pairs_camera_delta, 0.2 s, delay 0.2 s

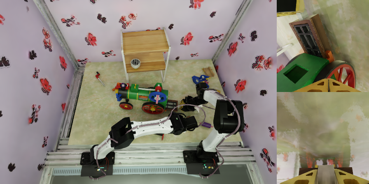R 291 103 1011, -56 36 75, -16 84 -52, 14. L 198 149 894, 7 -17 98, -44 88 18, 0. Camera 961, -2 -53 -85

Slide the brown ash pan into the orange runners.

R: position x=-11 y=-4 z=-2 rotation rx=+0.0 ry=-0.3 rz=-0.1 grip=-2 | L: position x=+0 y=+0 z=+0 rotation rx=+0.0 ry=+0.1 rz=+0.0
